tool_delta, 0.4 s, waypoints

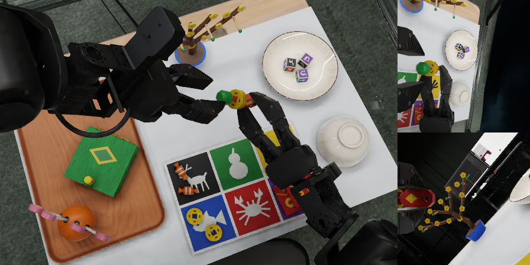R 100 710 255, -51 0 86, -66 64 -39, 28. L 19 611 233, 62 75 21, 43 -10 -90, 43. Camera 877, 0 96 26, 100 0 0

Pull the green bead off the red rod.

R500500500500500500472 L497499522499500500499
